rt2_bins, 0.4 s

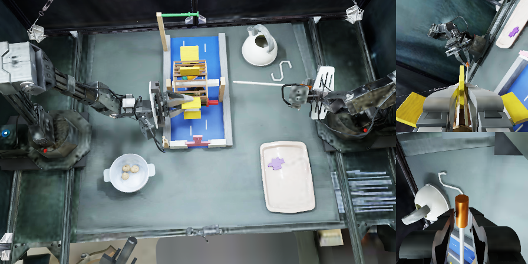R 100 -325 100, 61 22 -76, -79 12 -60, 16. L 49 37 156, -1 -100 0, -42 0 -91, 6. Camera -316 27 970, 32 -1 -95, -6 -100 -1

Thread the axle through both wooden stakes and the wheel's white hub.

0 129 127 140 121 90 140 255 128 128 128 128 128 128 255
